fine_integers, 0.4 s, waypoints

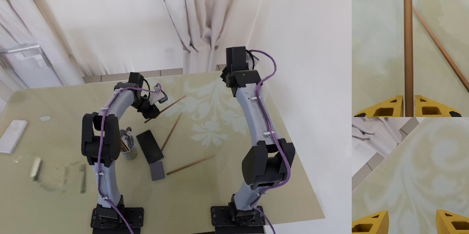R 474 -236 262, 68 -22 -70, -55 -78 -30, 35. L 429 85 76, 12 -50 -86, -86 -49 16, 5. Camera -93 -16 915, 51 2 -86, -1 -100 -2
47397,-23561,26234,-26620,10284,-12052,3516,42931,8543,7618,23617,-13097,5050,517

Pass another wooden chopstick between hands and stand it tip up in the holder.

46394,-16541,29324,-25400,8445,-11447,3606,44139,9807,14609,22526,-12860,7475,0
